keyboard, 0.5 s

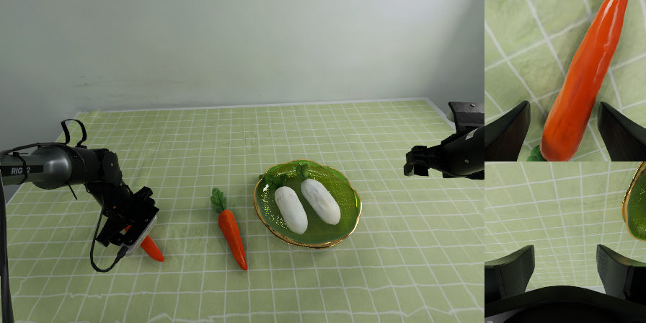R 352 369 329, 6 88 47, -99 1 13, 63. L -263 518 291, 0 100 0, -42 1 -91, 64. Camera 535, -3 71 70, 100 4 0

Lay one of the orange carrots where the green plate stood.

-
